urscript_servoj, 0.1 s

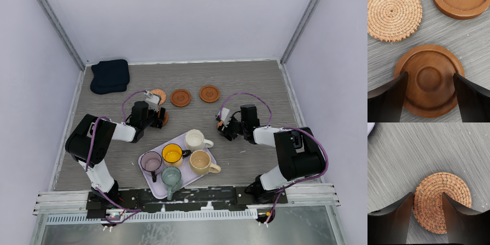R joints 10 87 28 10 -31 -41, 303 -182 22, 47 61 -63, 85 -51 15, 43. L joints -24 103 37 34 1 1, 389 130 28, 77 -37 -52, -43 -90 0, 68. Camera -174 -5 954, 49 1 -87, -3 -100 -2
servoj([0.1728, 1.5156, 0.4937, 0.1815, -0.5426, -0.7190]) # right
rq_move(133) # right
servoj([-0.4182, 1.7965, 0.6542, 0.5997, 0.0255, 0.0176]) # left
rq_move(63) # left

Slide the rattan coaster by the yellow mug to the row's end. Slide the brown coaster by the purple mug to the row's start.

servoj([0.0976, 1.6460, 0.6104, 0.0968, -0.5522, -0.7831]) # right
rq_move(136) # right
servoj([-0.3393, 1.7578, 0.5883, 0.5406, 0.0008, 0.0091]) # left
rq_move(60) # left
